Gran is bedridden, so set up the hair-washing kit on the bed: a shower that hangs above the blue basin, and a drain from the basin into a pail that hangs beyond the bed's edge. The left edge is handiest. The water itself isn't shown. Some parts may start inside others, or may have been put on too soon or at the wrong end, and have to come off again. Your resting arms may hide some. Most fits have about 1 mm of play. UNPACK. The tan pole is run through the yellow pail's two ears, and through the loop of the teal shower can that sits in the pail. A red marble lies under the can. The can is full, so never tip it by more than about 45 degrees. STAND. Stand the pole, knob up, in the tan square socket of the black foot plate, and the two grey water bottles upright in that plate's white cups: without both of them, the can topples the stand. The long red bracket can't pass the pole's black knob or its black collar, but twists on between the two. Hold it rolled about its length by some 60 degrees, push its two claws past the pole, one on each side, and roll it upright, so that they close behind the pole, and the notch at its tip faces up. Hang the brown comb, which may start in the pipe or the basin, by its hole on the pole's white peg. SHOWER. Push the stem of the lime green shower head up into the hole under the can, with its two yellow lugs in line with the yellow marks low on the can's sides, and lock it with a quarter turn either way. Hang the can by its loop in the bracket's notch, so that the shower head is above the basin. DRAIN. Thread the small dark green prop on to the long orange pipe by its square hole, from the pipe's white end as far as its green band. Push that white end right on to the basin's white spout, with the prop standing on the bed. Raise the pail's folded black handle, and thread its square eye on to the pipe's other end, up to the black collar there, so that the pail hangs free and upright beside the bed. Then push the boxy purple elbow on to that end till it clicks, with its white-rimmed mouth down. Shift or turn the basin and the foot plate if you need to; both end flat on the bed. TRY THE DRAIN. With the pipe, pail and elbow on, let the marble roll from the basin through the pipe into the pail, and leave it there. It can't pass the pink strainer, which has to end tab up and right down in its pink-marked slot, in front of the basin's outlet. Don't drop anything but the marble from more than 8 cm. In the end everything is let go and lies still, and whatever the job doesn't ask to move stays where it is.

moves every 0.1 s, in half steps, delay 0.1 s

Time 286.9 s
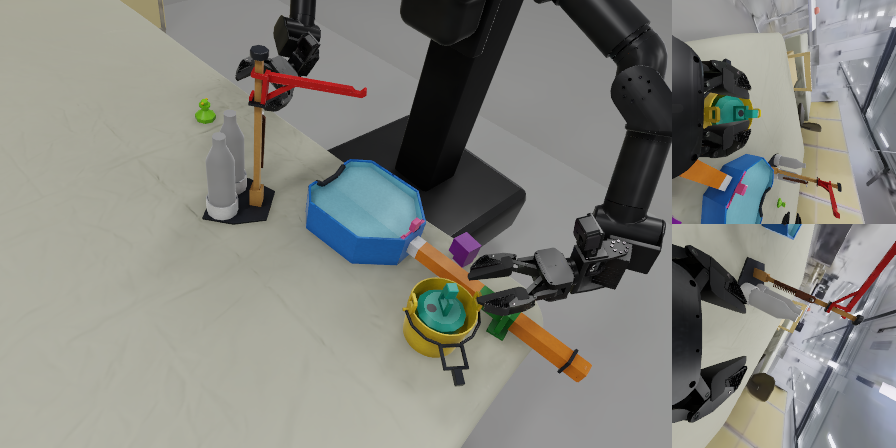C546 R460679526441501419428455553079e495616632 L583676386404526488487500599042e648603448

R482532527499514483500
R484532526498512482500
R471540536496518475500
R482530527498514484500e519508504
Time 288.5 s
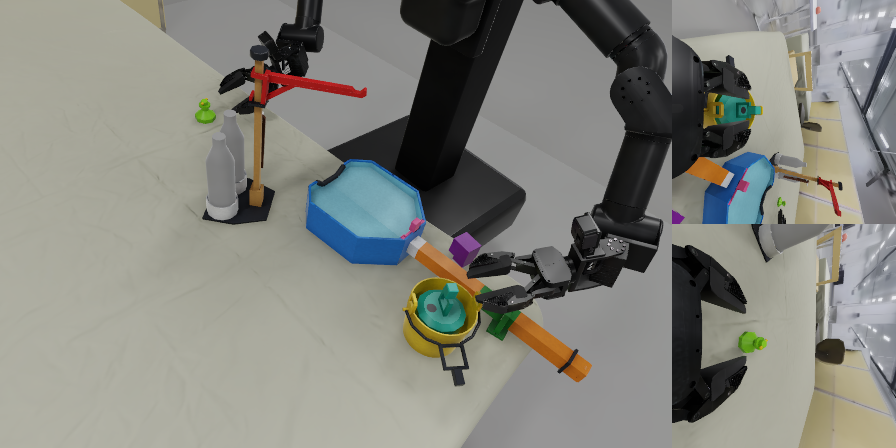C546 R441705551421537451446495584079e501618634 L583677387404526487487500599042e648603448

R493512510498506493500
R495510506500504494500e509502503
R496510507500504494500
R495508509500504494500
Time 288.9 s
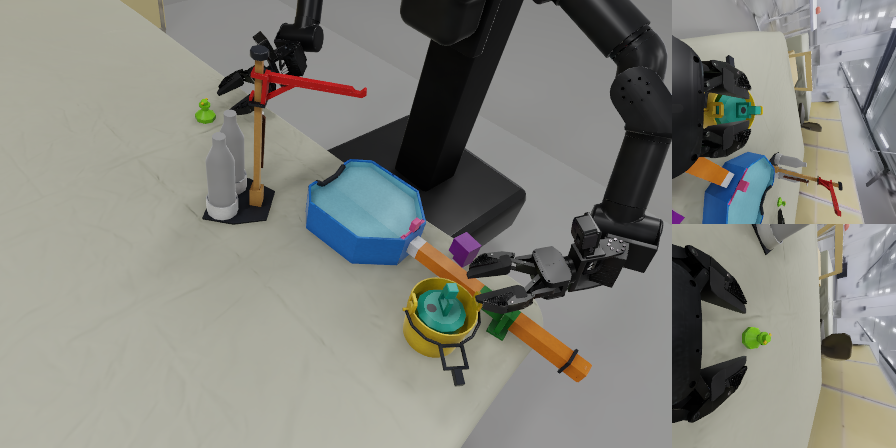C546 R439708554421541455449498586079e502618634 L583677387404526487487500599042e648603448

R496510504500504494500
R497506503
hold
hold
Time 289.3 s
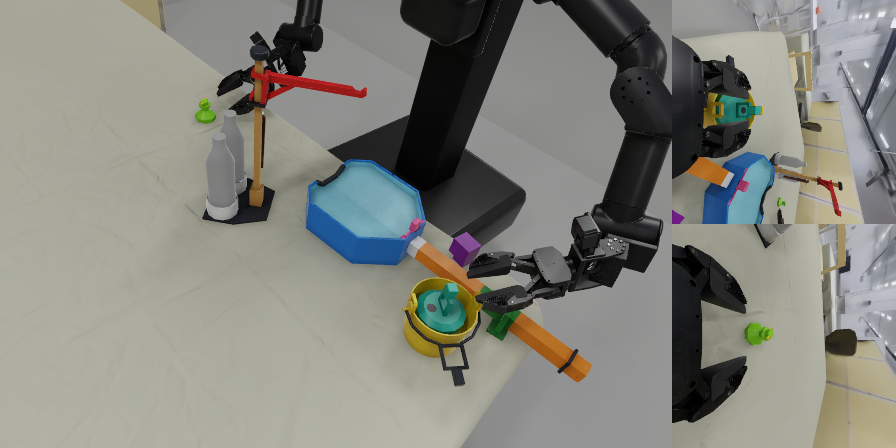C546 R438710555421543457452499588079e502618634 L583677387404526487487500599042e648603448

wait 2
R484510488 L482506499
R471518478 L467510497
R470512483 L467510500
R474510487 L474508498
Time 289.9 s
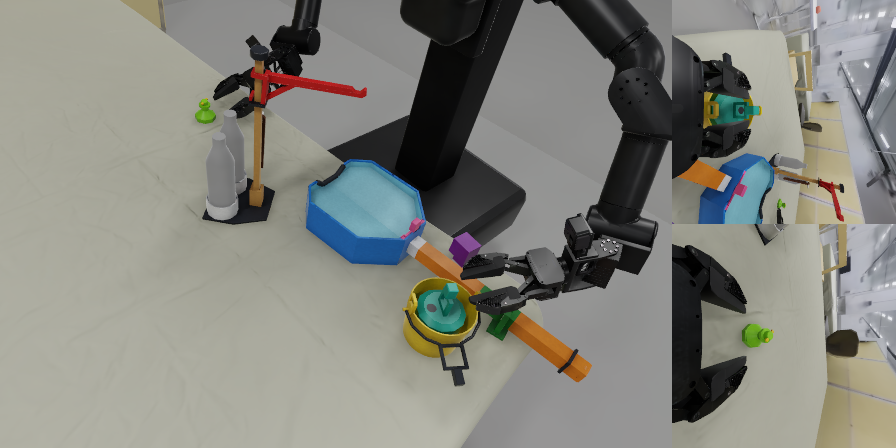C546 R435712553421544456451500587079e502620632 L580678386404526487487500599042e647604448

R478512488 L476508497
R480508489 L477508498
R484506493500500500500 L484506499
R487506493 L487506499
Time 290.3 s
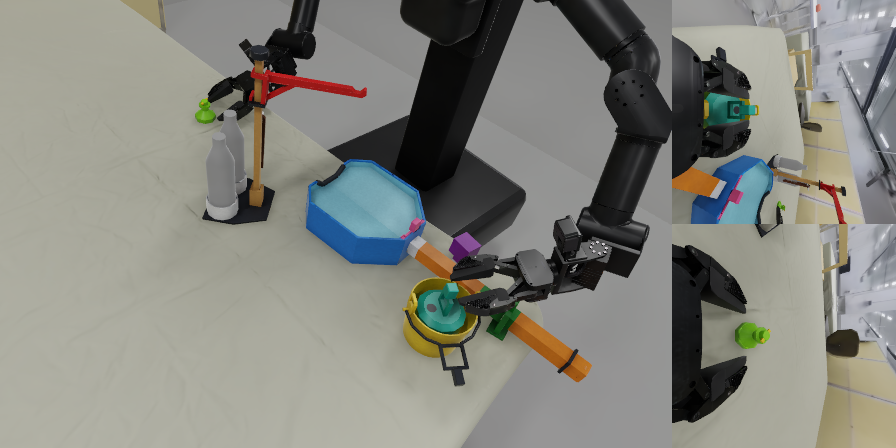C546 R431714551421544456451500587079e502623629 L575679386404526487487500599042e645605448

R487506493 L486506498
R486506492 L484506499
R486506492 L486506498
R487504493 L487506499
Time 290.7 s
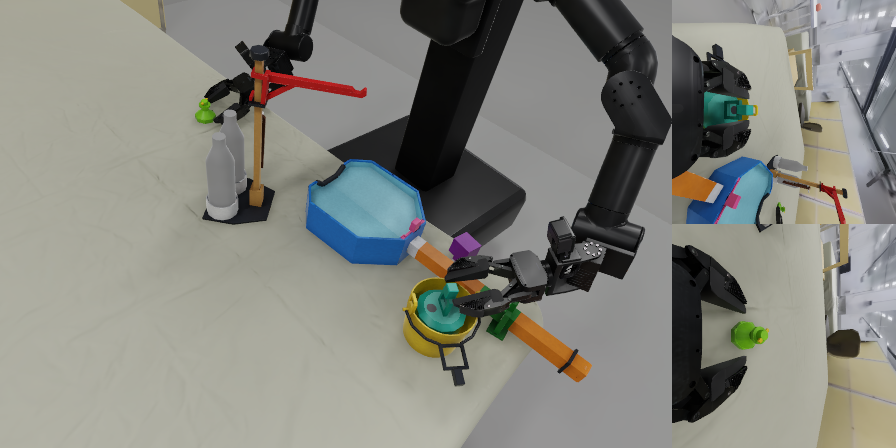C546 R429715549422544456451500587079e502624627 L573680385404526487487500599042e644606448

R493502496500500500460 L492504500500500500460
R499500499500500500460 L497502500500500500460
R500500500500500500460 L499502501500500500466
R500500500500500500460 L499502501500500500481
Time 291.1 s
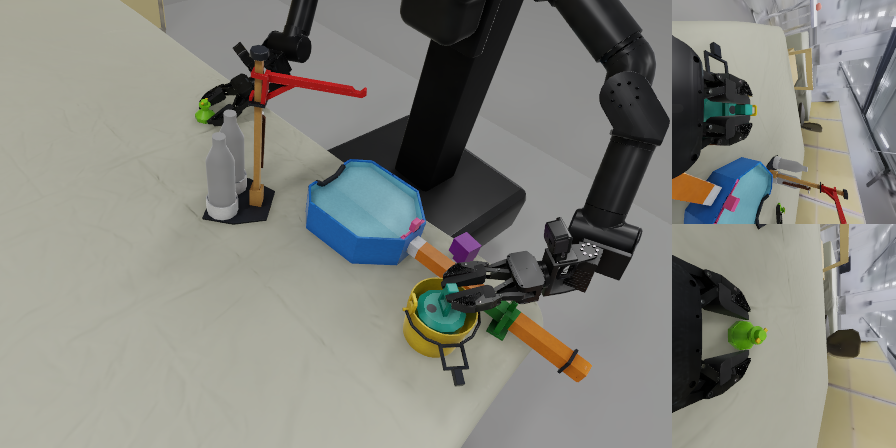C546 R428716549421544456451500587057e501624626 L572680385404526487487500599020e644607448

R500500500500500500460 L500502500500500500481
R500500500500500500460 L500502500500500500481
R500500500500500500460
hold
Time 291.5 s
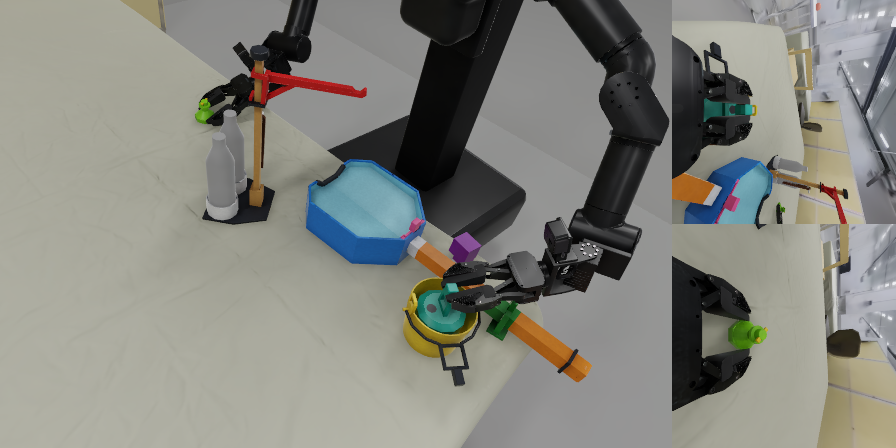C546 R428716549421544456451500587054e501624627 L572680385404526487487500599020e644606447

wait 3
R500478500 L500474500
R500454500 L500446500
R511444491497494500490 L501426499
R523448481497490500490 L500424497
R544466470500484500490 L499436501
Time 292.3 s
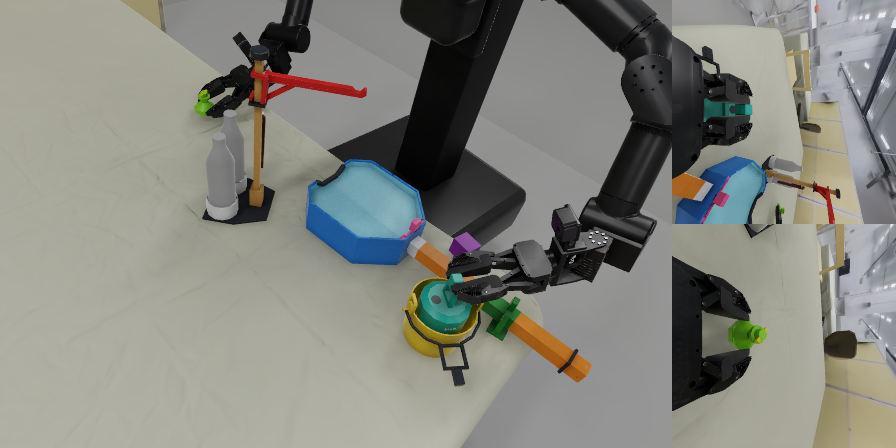C546 R428707548422543455450500586054e498619631 L572671385404526487486500599020e649596445

R560478460500478500490 L500442500
R563488465500480497490 L500450500
R560488466500480497490 L499450501
R564484461500478500490e506492511 L497450503
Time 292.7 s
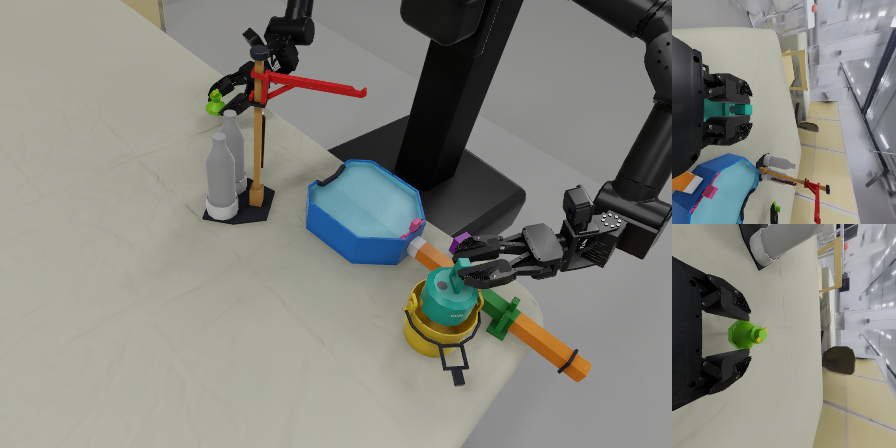C546 R439703541429544445439500579054e497615634 L572661386404526487487500599020e652585443

R568484460500476500490e507494512 L497448503
R542490476499486499490 L497462500
R537488475500486500490 L492472520499504501490
R550484467500480500490 L484472540499506501490
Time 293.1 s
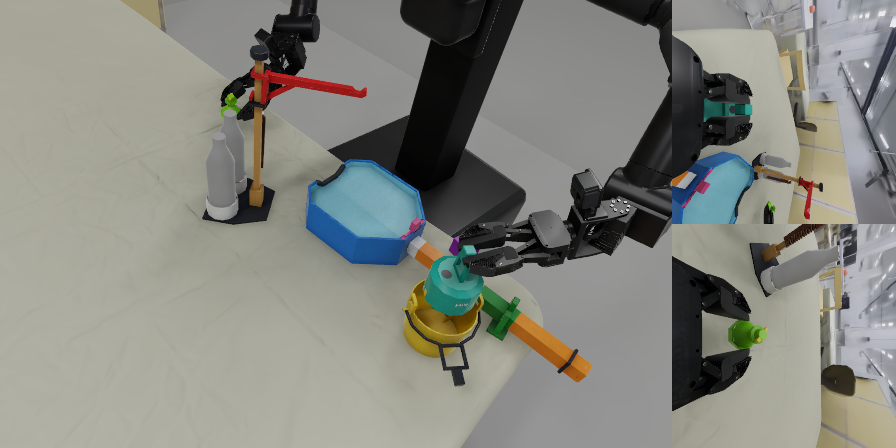C546 R450700535437544436429500570054e497613636 L571654387404527488487500599020e654577443

R564482458499478499490 L482468552499508501490
R542488473499486501490 L488476533
R540488472499486501490 L486478539500506500490
R550486467500482500490 L479474554499508501490
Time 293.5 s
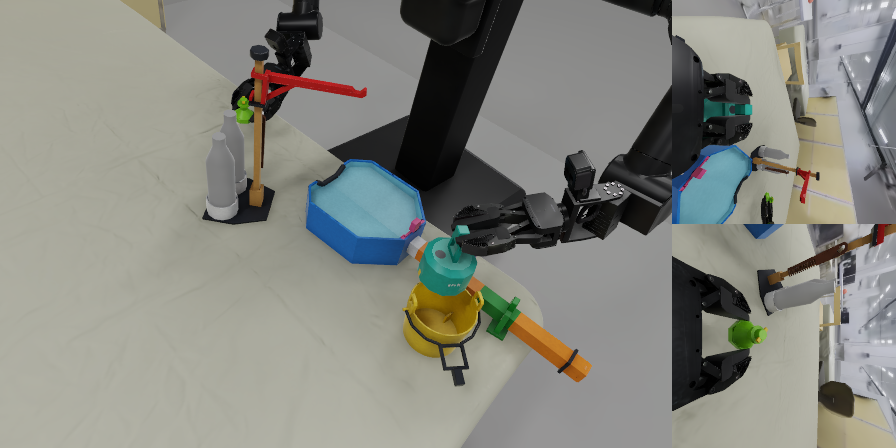C546 R459698529445544428420500561054e496612636 L569650395404527491491500600020e655571443

R560482460499478499490 L475468567499512501490
R542486473500484500490 L483476547499508501490
R543486472500484500490 L485474546499506501490
R555482464500480500490 L479472557500508503490
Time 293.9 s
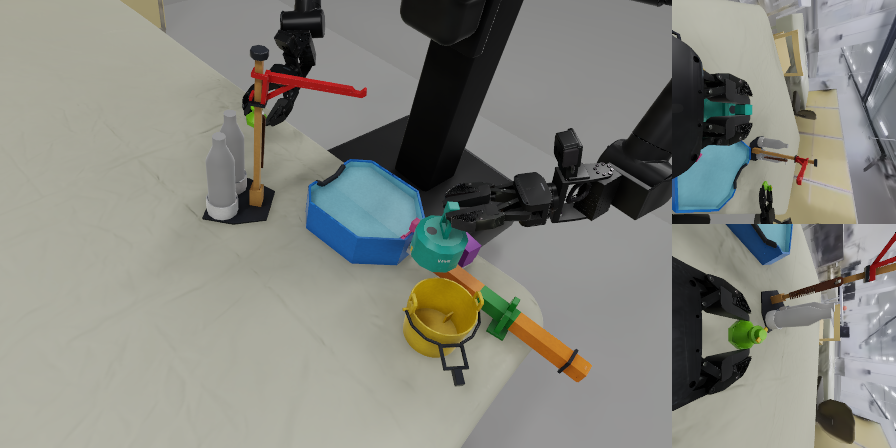C546 R469696523455544422414500550054e495611636 L565647406404527496496500600020e655565443

R564480458497478500490e504504501 L477468569500512503490
R542486473497484500490e507504501 L484478543499508501490e490474496
R537488475500486500490 L484476543499506501490e489472495
R549484469500482500490 L479474557500508500490
